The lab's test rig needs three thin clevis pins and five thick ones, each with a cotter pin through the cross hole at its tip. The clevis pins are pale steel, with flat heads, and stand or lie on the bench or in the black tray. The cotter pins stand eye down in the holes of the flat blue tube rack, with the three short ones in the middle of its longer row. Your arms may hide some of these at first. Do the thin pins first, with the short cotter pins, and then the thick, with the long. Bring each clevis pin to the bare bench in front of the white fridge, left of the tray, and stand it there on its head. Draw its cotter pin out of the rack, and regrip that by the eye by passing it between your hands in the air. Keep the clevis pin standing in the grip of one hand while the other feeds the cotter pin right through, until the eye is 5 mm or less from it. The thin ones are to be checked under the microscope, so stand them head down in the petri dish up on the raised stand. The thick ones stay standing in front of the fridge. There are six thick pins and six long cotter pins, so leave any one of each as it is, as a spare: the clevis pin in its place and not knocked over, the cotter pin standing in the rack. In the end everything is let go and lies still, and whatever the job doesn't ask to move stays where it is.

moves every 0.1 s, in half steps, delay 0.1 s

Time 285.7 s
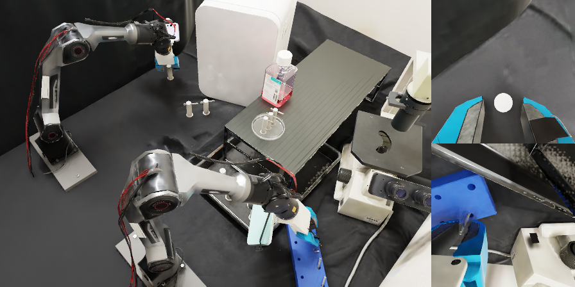C552 R571715337552585510523474594015 L454715510498584554600499506039

L502512502
L504508499
L504506497
L504506497
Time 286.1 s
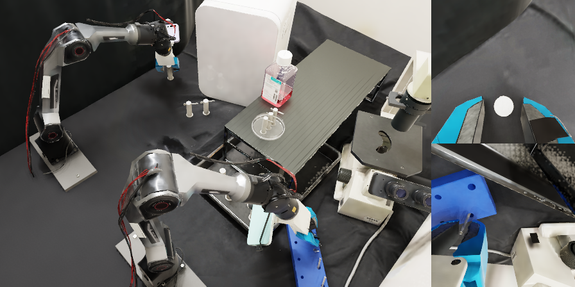C552 R571715337552585510523474594015 L454716511498584554600499506039

L504506497
L504504497
hold
hold
hold
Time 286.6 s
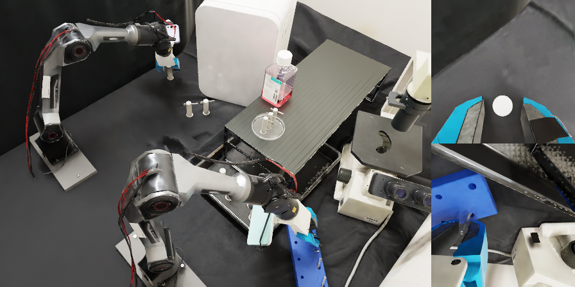C552 R571715337552585510523474594015 L454717511498584554600499505039

R502498500500500500484 L500500500498500500461
R502498500500500500484 L500500500500500500461
L500500500500500500477
L500500500500500500482
